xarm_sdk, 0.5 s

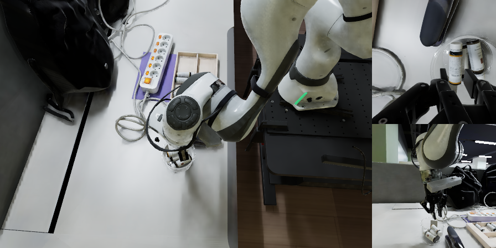R 434 272 112, 7 -21 -98, -31 92 -22, 28. Camera 383 585 875, 4 -45 -89, -100 -7 -1
arm.set_servo_cartesian([434.3, 272.1, 111.5, -167.2, 0.1, -161.2])
arm.set_gripper_position(270)

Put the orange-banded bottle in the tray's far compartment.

arm.set_servo_cartesian([435.8, 288.2, 102.1, -166.1, -0.1, -160.2])
